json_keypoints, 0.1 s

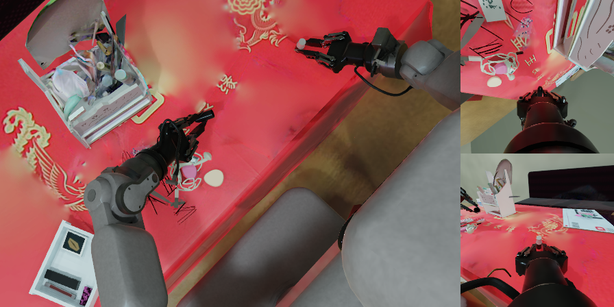R 407 -422 17, 81 33 -49, 38 -93 1, 18. L 433 -135 95, 10 -84 -53, 80 -24 54, 18. Camera 139 88 1353, 15 -16 -98, -72 -69 0
{"right": {"points": [310.0, -460.9, 75.9, 400.1, -404.2, 17.4, 414.3, -439.2, 17.6]}, "left": {"points": [421.2, -33.4, 157.9, 448.6, -139.4, 105.1, 417.9, -130.1, 84.4]}}

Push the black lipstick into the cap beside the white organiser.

{"right": {"points": [309.6, -460.4, 82.7, 403.2, -412.1, 24.4, 410.7, -430.6, 24.5]}, "left": {"points": [421.7, -33.3, 159.7, 442.2, -136.4, 101.1, 426.5, -131.2, 89.8]}}
